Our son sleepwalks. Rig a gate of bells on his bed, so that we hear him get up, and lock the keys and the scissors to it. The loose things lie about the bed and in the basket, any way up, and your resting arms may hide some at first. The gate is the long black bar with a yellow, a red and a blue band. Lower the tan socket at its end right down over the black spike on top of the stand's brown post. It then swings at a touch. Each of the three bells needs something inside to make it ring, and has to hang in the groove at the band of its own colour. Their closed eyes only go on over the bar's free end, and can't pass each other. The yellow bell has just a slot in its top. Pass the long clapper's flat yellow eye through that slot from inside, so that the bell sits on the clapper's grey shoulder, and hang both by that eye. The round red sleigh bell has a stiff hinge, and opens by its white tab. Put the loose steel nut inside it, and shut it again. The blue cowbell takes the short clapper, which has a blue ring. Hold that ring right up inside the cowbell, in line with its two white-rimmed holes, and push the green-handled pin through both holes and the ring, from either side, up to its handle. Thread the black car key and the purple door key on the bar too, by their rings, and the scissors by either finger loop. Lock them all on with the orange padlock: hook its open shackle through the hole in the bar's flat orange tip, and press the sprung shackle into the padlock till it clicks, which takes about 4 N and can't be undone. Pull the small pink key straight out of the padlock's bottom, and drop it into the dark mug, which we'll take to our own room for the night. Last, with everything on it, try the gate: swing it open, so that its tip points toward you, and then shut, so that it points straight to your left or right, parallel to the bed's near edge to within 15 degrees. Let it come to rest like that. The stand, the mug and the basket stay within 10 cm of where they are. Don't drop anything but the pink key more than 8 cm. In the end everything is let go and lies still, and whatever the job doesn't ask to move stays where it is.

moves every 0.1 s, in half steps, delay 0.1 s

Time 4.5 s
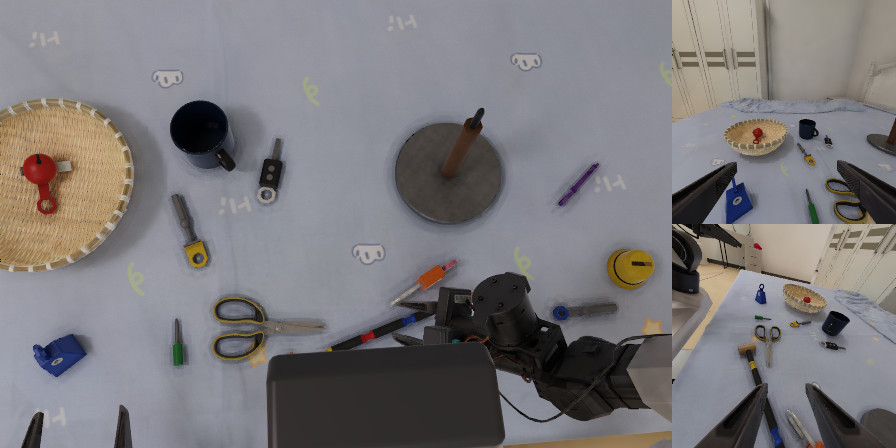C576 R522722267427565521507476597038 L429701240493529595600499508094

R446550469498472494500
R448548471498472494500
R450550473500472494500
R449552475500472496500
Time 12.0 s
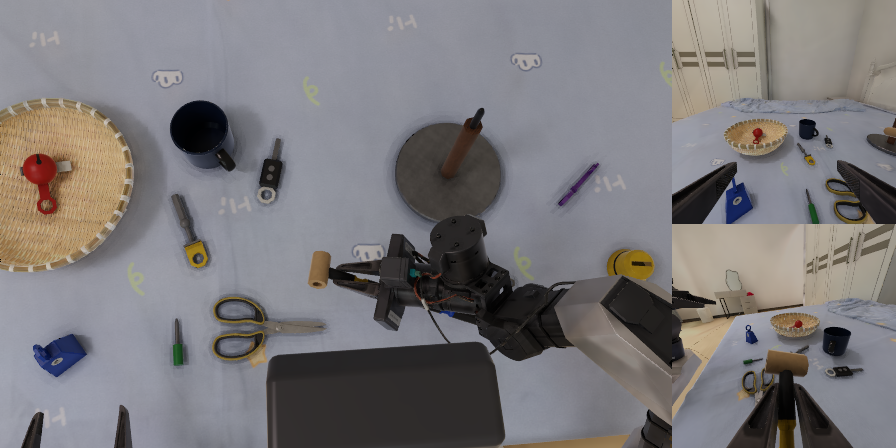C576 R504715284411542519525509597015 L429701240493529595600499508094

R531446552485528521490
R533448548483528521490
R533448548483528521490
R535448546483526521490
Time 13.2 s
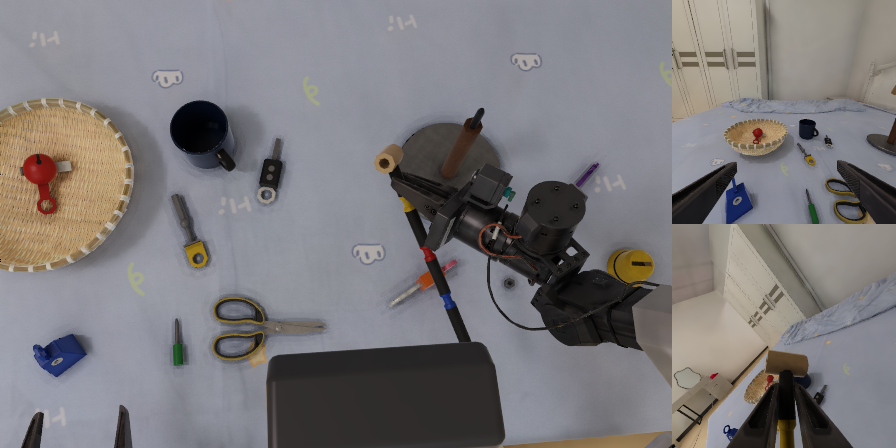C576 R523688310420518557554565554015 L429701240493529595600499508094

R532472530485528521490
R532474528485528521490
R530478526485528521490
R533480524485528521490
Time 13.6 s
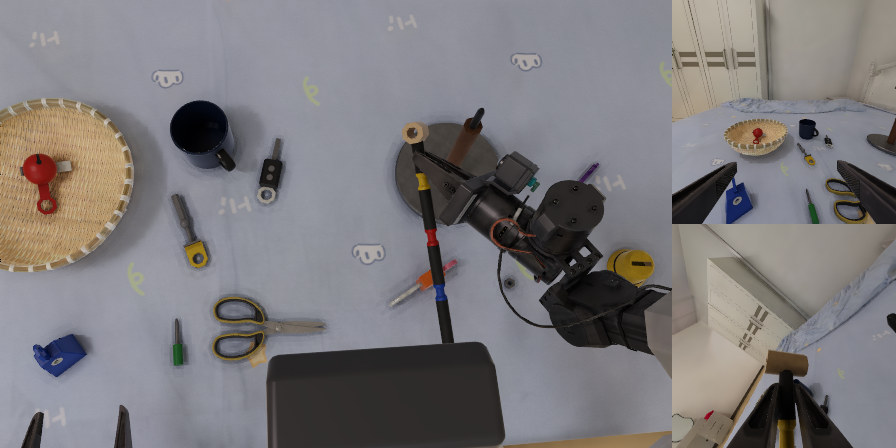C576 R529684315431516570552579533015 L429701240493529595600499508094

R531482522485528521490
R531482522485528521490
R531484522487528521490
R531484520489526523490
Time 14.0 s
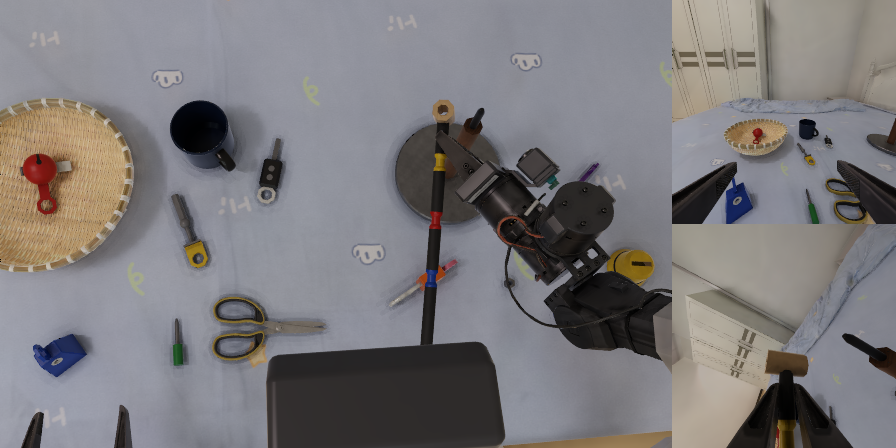C576 R535682320443516580545588515015 L429701240493529595600499508094

R531484518489526523490
R531486514489526521490
R525488512491522519490
R520490507495516516490
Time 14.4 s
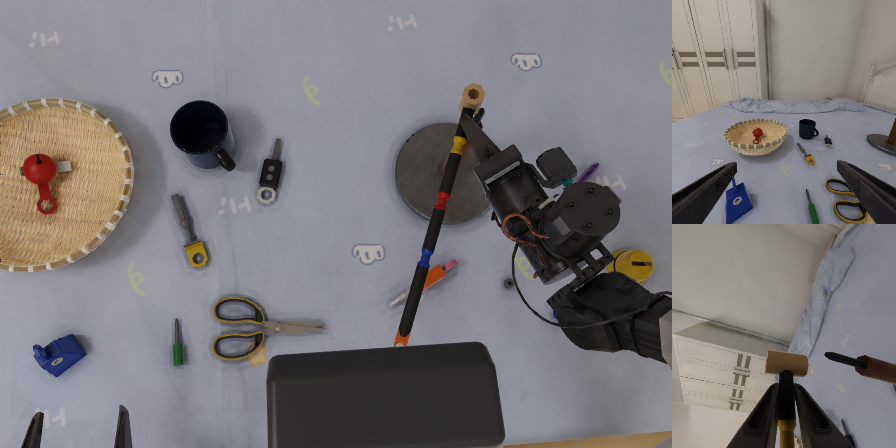C576 R542679323458515589530595498015 L429701240493529595600499508094

R514500507497512510490
R510506505498508508490
R508514502498506506490
R508518502498506506490
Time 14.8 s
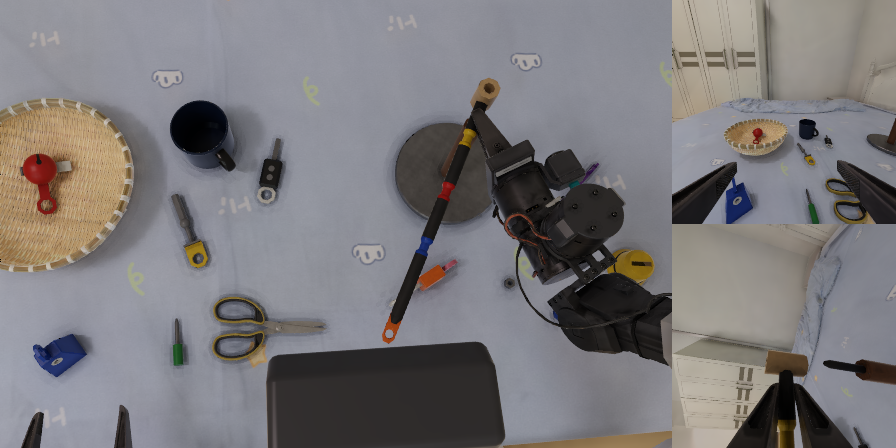C576 R544678324462514592524597495015 L429701240493529595600499508094

R508520504496508506490
R506518504496506502490
R502512502
R500508502
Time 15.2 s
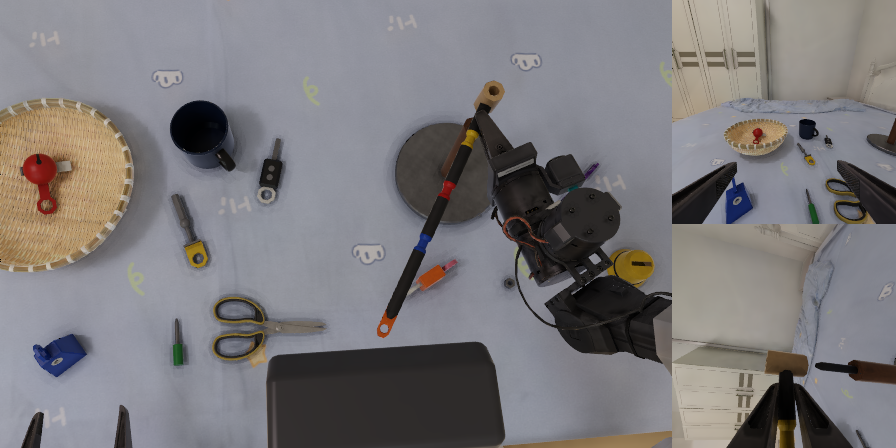C576 R545680324466514593521598493015 L429701240493529595600499508094

R500506502
R500506502
R500506502
R498504500
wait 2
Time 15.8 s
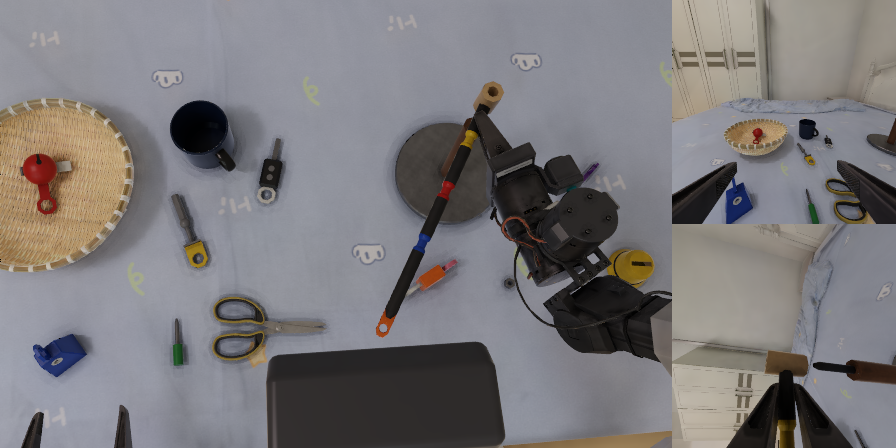C576 R545681325466514593521597493015 L429701240493529595600499508094

hold
R500506502496500496490
R500512502493500492490
R500516502494500496490
R500512502
R500518500
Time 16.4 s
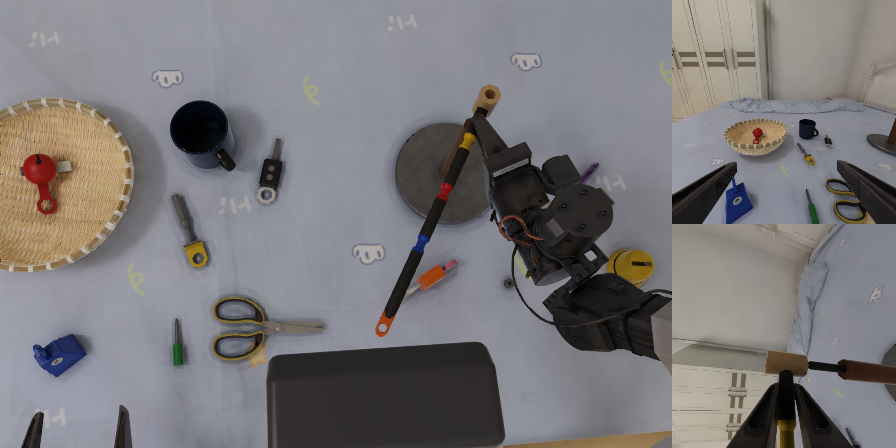C576 R545683325466518592524597490015 L429701240493529595600499508094

R500524500
R500530500
R500536500
R498540500
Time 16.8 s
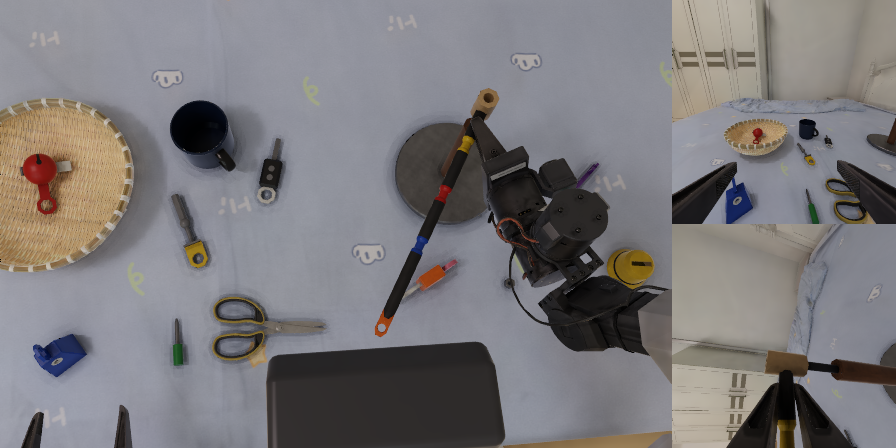C576 R546688325467518593523597490015 L429701240493529595600499508094

R498538500
R500532500
R500520500
R500516500
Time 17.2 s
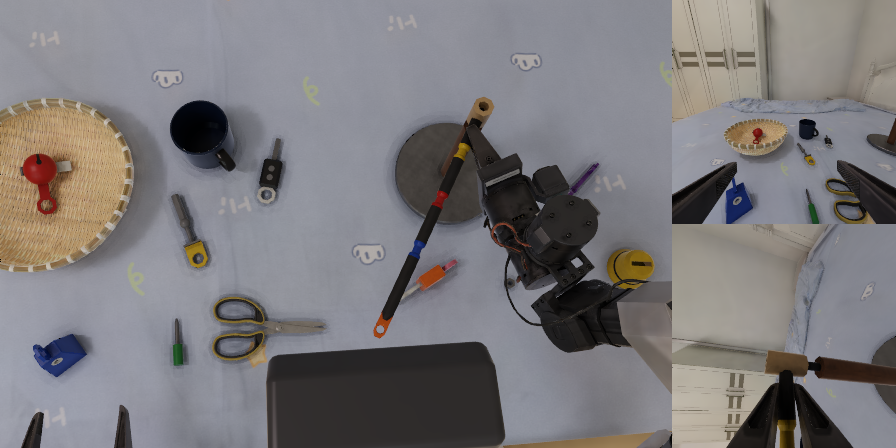C576 R545693325467518592524597489015 L429701240493529595600499508094

R498514500
R500518500
R500520500
R500520500
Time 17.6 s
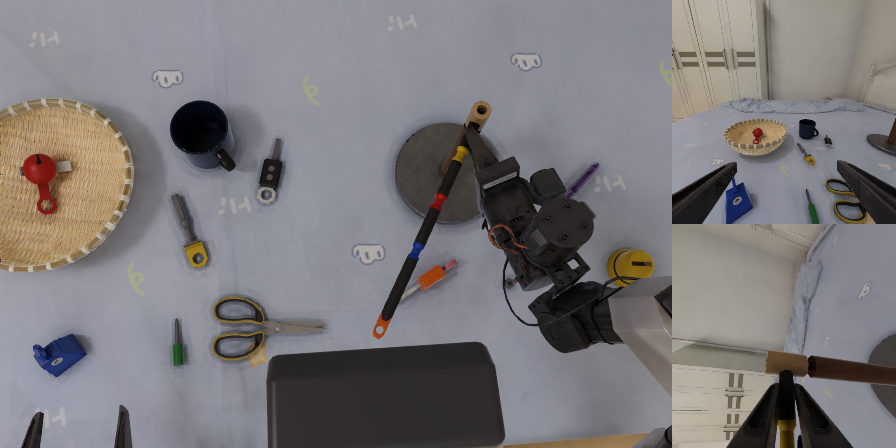C576 R545696325467518592524597490015 L429701240493529595600499508094

R498512500
R498506500
hold
hold
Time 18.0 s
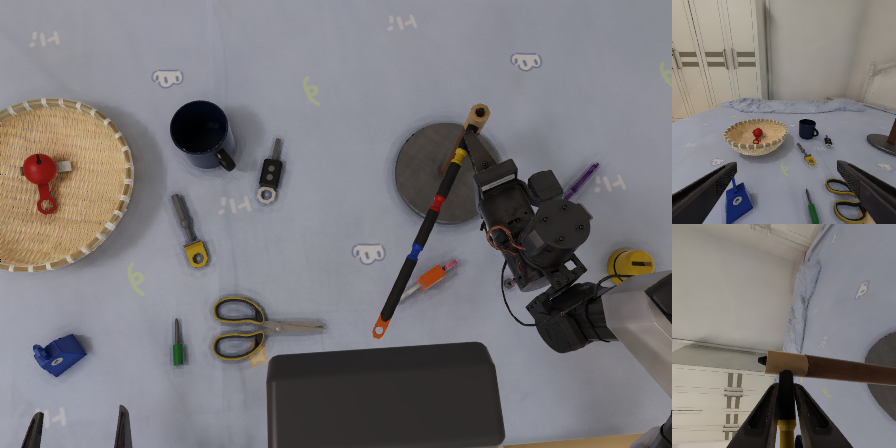C576 R545697325467518592524596489015 L429701240493529595600499508094

R500502500500498500540 L500500500500500500460
R500502500500498500540 L500500500500500500460
R500502500500500500540 L500500500500500500460
R500502500500500500530 L500500500500500500474
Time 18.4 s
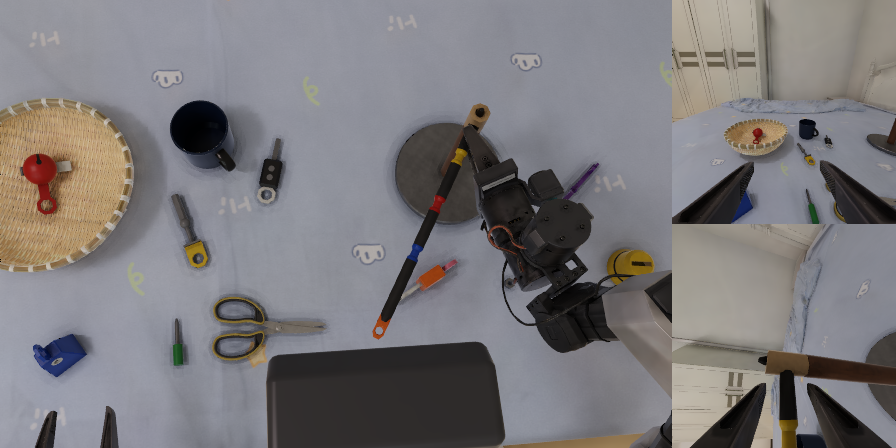C576 R545697325466518592524597490055 L429701240493529595600499508051

R500502498500500500517 L500500500500500500486
R500502498500500500507 L500500500500500500495
hold
hold
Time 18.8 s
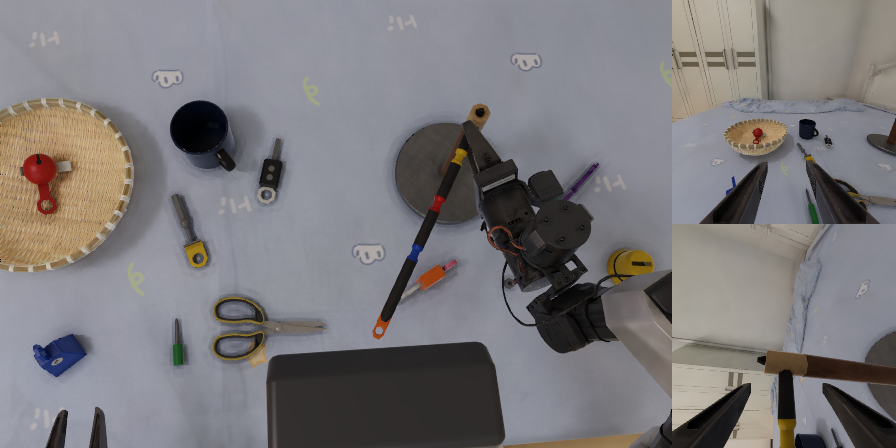C576 R545698325466518592524597490071 L429701240493529595600499508037

hold
R510494473 L503494520488502495500
R519488445 L503486542479504491500
R521482445 L503490544477504491500
R534500466495502490500 L513506553473506490500
R549528481487506479500 L512512563469504490500
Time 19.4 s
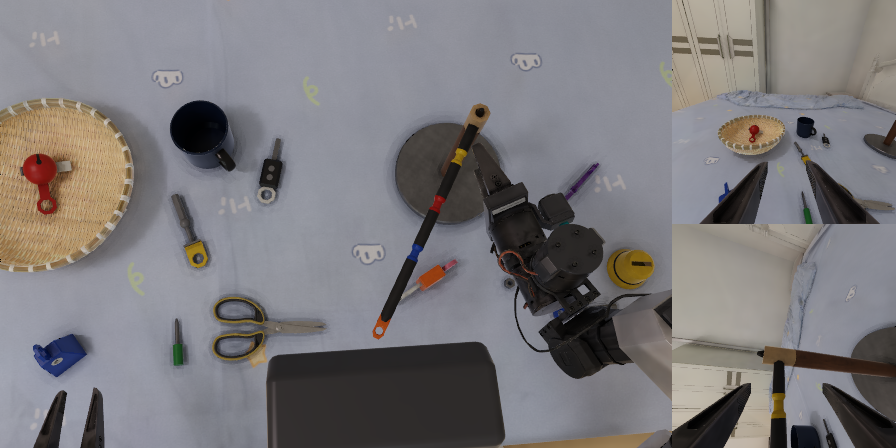C576 R549698317466521592525596488071 L430698247496538593600494507037

R547530489489508481500 L507514557472502494500
R545528489491508481500 L504524558472498496500
R547534485487508479500 L504532564472496496500
R547536485487508479500 L522534565472504494500
